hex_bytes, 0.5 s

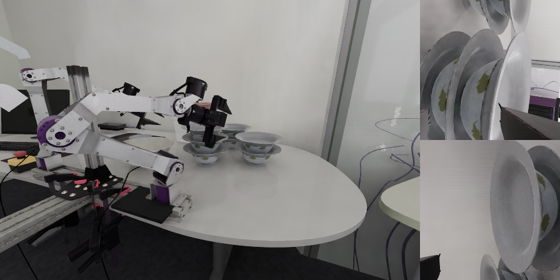R 61 117 636, 68 35 64, -25 94 -24, 89. L -250 132 856, 86 46 20, 45 -89 10, 39. Camera 348, 0 27 96, 100 0 0

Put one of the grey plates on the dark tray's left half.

8008008008008008000006A391C90072B6F487F8E5
